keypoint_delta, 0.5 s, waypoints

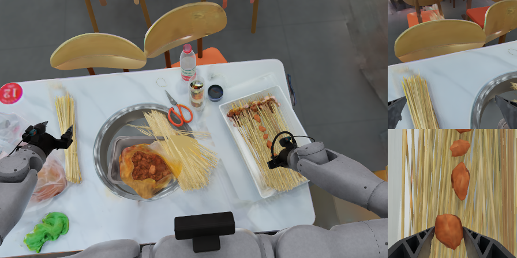R 279 1200 342, -21 93 31, 92 8 38, 25. L -454 1052 406, 12 58 81, 99 2 -16, 82. Camera 1285, -1 94 35, 100 1 0

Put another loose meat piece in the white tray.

R505517506505501500497501497 L500500500506501498497501501
